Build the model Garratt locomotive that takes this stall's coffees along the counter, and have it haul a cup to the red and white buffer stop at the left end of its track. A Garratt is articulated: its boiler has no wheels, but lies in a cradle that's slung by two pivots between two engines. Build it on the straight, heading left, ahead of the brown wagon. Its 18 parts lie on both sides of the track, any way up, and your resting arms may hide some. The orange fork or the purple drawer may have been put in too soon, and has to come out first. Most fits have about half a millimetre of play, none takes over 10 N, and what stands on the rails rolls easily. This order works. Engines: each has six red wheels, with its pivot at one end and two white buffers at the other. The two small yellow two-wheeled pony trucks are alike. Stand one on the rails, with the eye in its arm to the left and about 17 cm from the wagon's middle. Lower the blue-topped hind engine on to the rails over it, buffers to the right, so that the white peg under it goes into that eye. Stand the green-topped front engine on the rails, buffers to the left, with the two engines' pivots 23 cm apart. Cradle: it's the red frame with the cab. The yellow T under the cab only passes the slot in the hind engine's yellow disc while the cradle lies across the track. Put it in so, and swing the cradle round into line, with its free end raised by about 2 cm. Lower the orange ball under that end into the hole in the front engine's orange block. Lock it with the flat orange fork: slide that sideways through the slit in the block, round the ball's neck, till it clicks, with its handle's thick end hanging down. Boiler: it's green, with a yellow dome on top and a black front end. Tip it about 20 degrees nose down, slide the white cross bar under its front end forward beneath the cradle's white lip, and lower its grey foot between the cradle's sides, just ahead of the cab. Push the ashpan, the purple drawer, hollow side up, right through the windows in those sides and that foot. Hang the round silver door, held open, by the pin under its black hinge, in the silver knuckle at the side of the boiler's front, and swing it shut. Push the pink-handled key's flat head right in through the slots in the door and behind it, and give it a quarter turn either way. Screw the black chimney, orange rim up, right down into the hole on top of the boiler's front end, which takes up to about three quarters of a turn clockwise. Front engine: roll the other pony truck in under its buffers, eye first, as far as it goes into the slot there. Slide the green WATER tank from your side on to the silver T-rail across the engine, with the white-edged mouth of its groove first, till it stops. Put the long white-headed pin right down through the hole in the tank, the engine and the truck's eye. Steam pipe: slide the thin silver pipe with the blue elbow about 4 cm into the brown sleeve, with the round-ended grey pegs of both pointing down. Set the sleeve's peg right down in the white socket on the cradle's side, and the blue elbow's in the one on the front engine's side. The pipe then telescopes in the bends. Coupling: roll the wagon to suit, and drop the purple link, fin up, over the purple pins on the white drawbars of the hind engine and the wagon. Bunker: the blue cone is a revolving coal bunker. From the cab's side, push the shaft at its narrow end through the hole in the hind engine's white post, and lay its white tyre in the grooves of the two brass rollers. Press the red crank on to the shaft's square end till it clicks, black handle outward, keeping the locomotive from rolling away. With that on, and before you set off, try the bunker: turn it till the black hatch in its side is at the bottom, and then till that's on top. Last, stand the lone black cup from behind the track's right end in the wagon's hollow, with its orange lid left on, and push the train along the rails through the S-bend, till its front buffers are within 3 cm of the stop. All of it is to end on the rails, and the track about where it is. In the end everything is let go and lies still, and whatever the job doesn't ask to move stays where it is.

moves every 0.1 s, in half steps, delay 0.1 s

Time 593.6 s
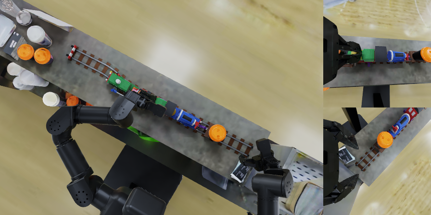C585 R610821224493597525596500527094e586742137 L490824290529595509454521414002e396764260

L472502513
L472500515
L470500517
L470500517500502502500
L474502517
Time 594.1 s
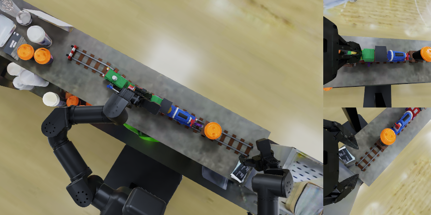C585 R610821224493597525596500527094e586742137 L484824293528596508453521415002e391765258

L474502517
L472500517
L470500519500500500500
L470500521
L474500517
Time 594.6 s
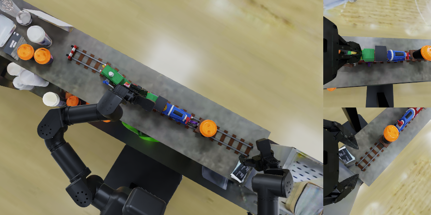C585 R610821224493597525596500527094e586742137 L478824297528596508451521415002e386766256

L474500517500502500500
L474500519
L471502523500502500500
L469502523500502500500
L474502517
